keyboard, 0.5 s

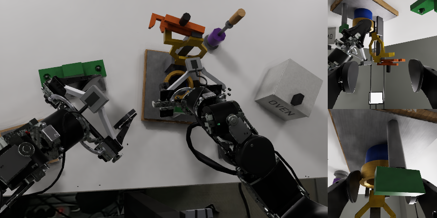R 199 639 177, -10 81 58, -99 0 -16, 71. L 36 506 112, 63 47 62, -70 0 72, 80. Camera 707, 24 95 18, 97 -25 0

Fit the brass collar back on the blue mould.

R> z13
